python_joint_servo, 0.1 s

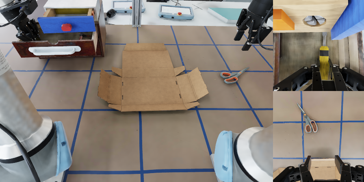R joints 73 -100 113 -104 -90 72, 437 -370 242, 0 0 -100, -100 -2 0, 60. L joints -63 -106 -99 -71 76 116, 573 447 144, 0 -26 -97, -100 -3 0, 22. Camera -78 32 577, 65 -3 -76, -2 -100 2
right.servo_j([1.270, -1.752, 1.964, -1.811, -1.568, 1.254])
right.gripper.move(0.060)
left.servo_j([-1.094, -1.850, -1.729, -1.242, 1.333, 2.018])
left.gripper.move(0.022)

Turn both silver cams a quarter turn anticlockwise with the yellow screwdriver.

left.servo_j([-1.092, -1.847, -1.727, -1.245, 1.332, 2.020])
left.gripper.move(0.000)
